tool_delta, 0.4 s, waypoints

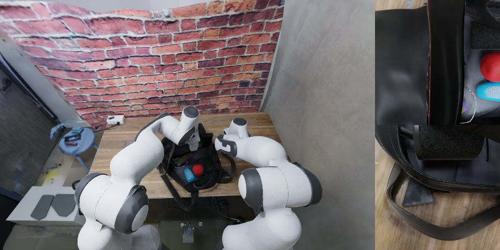R 250 955 586, 0 100 0, -32 0 95, 77. L -22 821 597, -8 97 21, 30 23 -93, 22. Camera 1165, -2 76 65, 100 3 0

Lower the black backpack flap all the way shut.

R442500492500500500501 L500562506535502502505
